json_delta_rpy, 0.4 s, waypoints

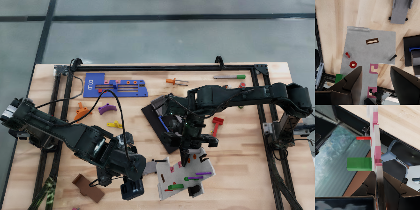R -126 -68 233, -80 21 -57, 12 -86 -49, 6. L -151 70 250, -3 -45 -89, 96 23 -15, 31. Camera -310 11 1041, 43 1 -90, 0 -100 -1

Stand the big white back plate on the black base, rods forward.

{"right": {"position": {"x": -5.6, "y": 8.6, "z": 8.1}, "rotation": {"roll": -5.3, "pitch": 4.2, "yaw": -2.7}, "grip": 0.00}, "left": {"position": {"x": -16.7, "y": -8.0, "z": 18.7}, "rotation": {"roll": -1.5, "pitch": 3.9, "yaw": -6.1}, "grip": 0.37}}
